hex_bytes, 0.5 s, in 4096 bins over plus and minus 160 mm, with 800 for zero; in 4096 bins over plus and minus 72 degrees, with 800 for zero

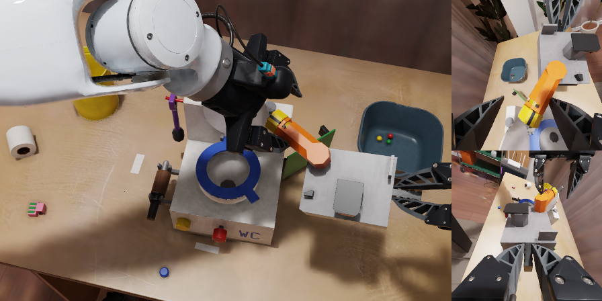R 224 548 261, -65 66 39, 20 -34 92, 12. L 81 530 368, 65 75 12, -20 33 -92, 70. Camera 809, 0 86 51, 100 0 0

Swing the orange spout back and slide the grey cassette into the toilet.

8008017FF7FF800800FFFA53691922800800800335
